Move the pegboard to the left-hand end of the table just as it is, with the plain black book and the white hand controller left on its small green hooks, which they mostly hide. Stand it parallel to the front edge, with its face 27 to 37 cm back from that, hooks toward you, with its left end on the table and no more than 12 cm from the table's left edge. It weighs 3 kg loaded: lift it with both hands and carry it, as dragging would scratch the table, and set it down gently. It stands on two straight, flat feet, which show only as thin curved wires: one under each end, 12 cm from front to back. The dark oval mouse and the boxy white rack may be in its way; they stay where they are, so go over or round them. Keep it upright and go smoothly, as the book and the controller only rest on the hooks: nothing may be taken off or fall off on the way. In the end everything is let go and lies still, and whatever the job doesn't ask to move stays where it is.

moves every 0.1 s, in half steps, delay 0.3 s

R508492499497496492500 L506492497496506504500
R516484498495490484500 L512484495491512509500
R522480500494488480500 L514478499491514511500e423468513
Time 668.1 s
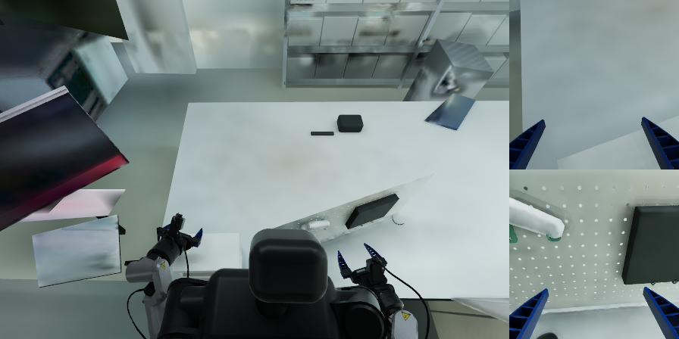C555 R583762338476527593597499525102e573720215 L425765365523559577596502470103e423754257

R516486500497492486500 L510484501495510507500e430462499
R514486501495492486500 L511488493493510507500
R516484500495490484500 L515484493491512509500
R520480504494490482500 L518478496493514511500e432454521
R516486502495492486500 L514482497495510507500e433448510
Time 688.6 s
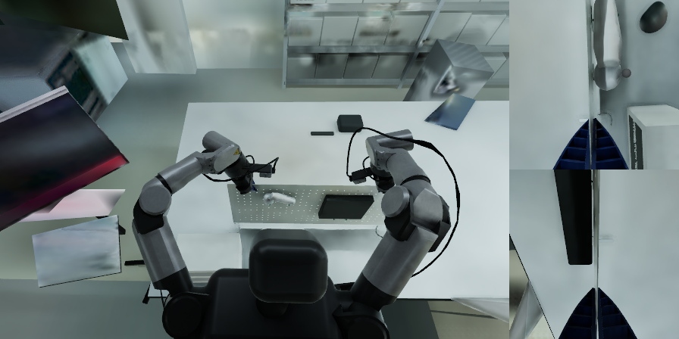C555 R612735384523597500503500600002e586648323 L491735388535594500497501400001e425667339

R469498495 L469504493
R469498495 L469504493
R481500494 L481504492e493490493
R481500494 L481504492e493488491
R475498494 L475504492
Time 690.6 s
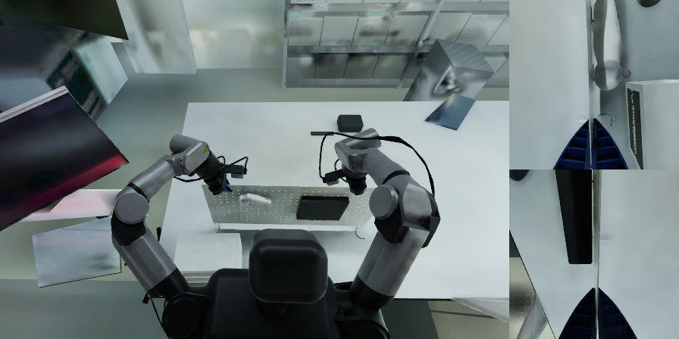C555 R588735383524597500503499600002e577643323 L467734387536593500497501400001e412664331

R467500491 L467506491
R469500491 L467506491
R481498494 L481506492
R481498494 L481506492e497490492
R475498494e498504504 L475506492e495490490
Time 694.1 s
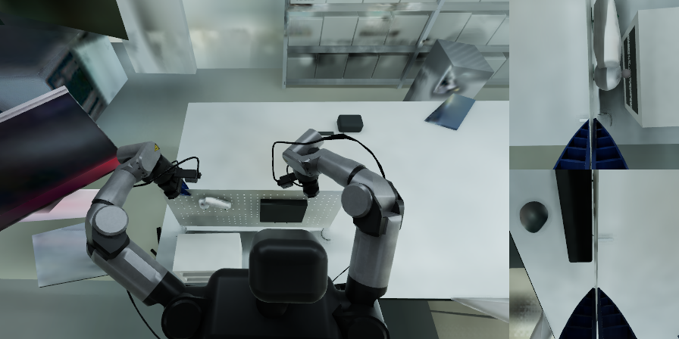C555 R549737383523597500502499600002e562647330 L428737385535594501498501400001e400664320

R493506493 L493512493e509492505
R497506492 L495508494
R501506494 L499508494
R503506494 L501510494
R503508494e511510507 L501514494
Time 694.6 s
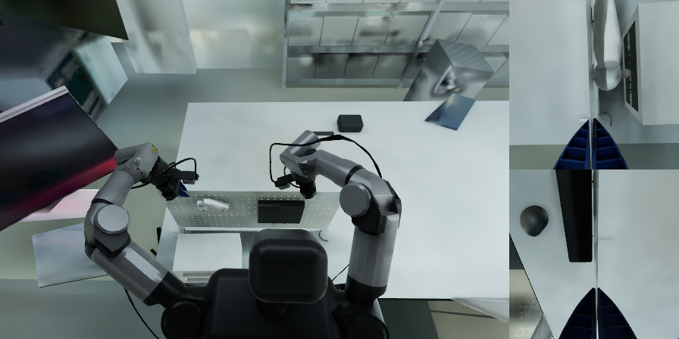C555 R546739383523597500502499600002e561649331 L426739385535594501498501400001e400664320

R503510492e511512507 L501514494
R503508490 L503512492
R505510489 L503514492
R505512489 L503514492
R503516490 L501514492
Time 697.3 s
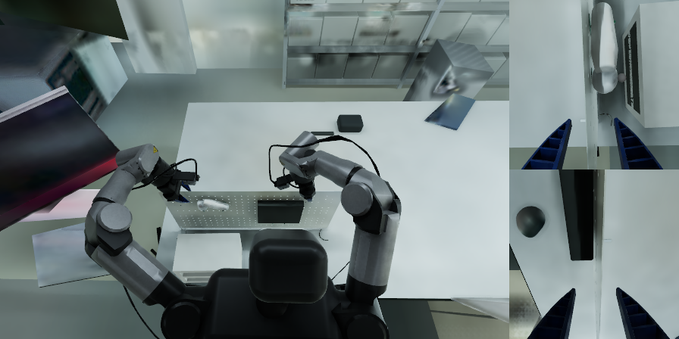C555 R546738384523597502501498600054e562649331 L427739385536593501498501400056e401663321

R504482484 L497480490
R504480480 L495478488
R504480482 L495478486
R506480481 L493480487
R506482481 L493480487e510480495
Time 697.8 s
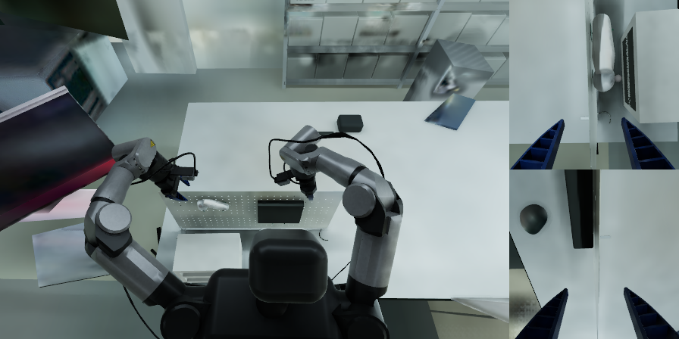C555 R546731383523597502502498600060e562647330 L427732385536593500498501400061e402660320

R504492484 L493492491e510484497
R505504485 L493504493
R507508485494500499500 L493508493
R507508485494500499500 L493508493
R507508485494502499500 L493508493
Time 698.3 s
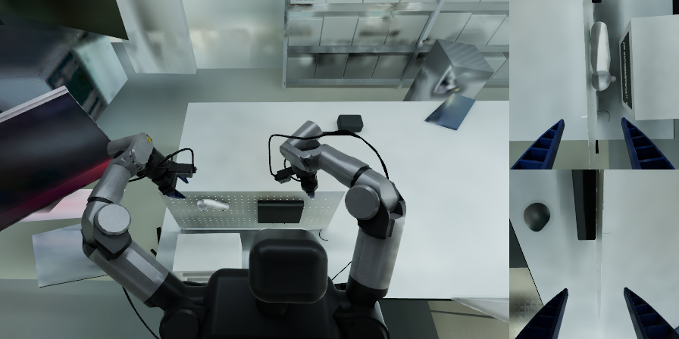C555 R546727382523597502502497600060e563645328 L427727384536593501498501400061e403658319

R505510485494502499500 L495508490
R505508489 L497506494
R503504494 L498504496
R502502496
hold
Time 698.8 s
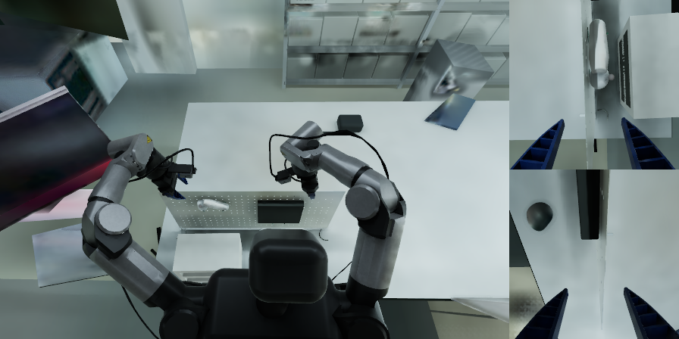C555 R546727381523597500502499600060e563645328 L426727383535594500498500400061e403658319

hold
hold
hold
hold
hold
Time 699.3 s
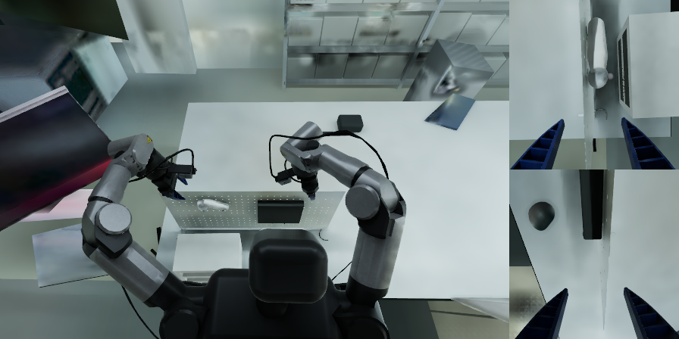C555 R547727380523597500502500600060e563645328 L426728383535594499498500400061e403658319

hold
hold
hold
hold
hold
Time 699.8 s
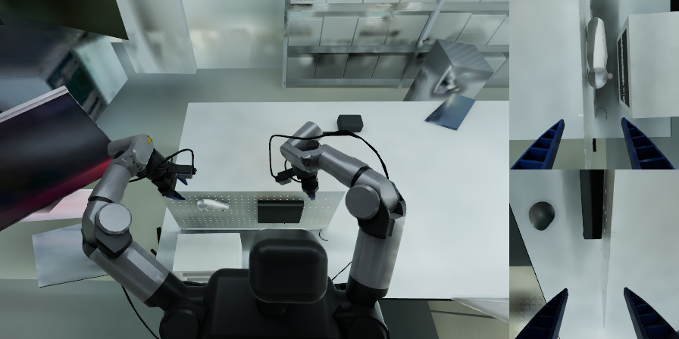C555 R547727380523597500502500600060e563645328 L426728383535594499498500400061e403658319

hold
hold
hold
hold
hold
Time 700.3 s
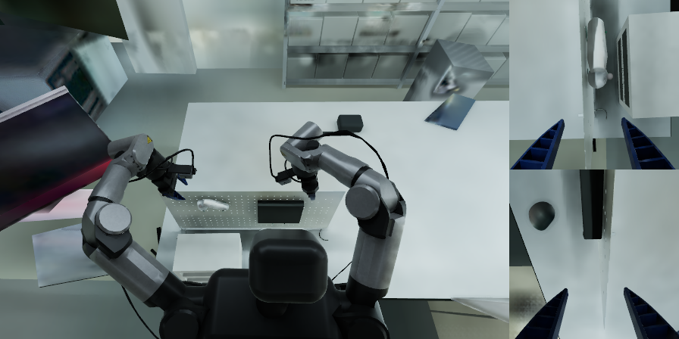C555 R547727380523597500502500600060e563645328 L426728383535594499498500400061e403658319

done
